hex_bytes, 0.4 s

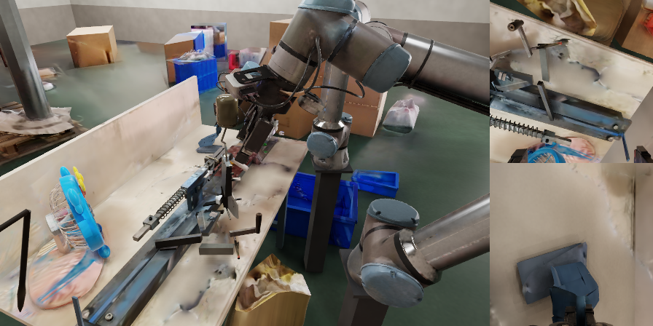R -116 580 1326, -49 85 18, -80 -52 30, 9. L -9 303 558, -47 88 2, -3 1 -100, 87. Camera 717, 0 51 86, 100 -1 0

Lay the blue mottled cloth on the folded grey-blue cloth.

7D970088891C7F47FCFF480080080080080080000C
